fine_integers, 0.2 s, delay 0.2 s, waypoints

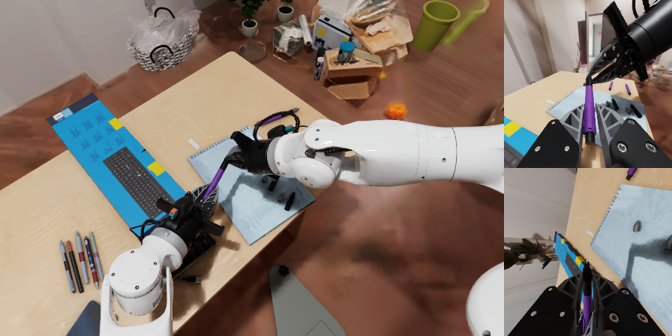R 497 -211 146, 72 28 -63, -55 -33 -77, 13. L 470 -144 132, 42 -87 -28, -90 -43 -1, 14. Camera 155 2 763, 40 -34 -85, -64 -77 0
49711,-21057,14617,-20084,12207,-6777,1308,46994,-14443,13184,17746,-11272,13417,1390

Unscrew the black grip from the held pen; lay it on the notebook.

49176,-21393,14017,-15424,8988,-9046,0,46764,-14630,13106,17648,-11383,13301,0
